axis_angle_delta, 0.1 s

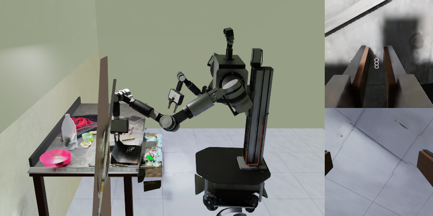R 466 -461 -77, 28 1 -96, 64 -75 18, 74. L 761 398 13, 2 0 -100, -100 0 -2, 10. Base. Camera 359 2108 873, 7 -94 -34, -100 -7 0

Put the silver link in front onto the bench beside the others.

right position: 0.0 0.0 0.0; rotation: 0.15 0.88 -0.45 0.1
left position: -0.1 0.0 0.3; rotation: 0.59 0.75 -0.32 0.2; gripper: 0.9
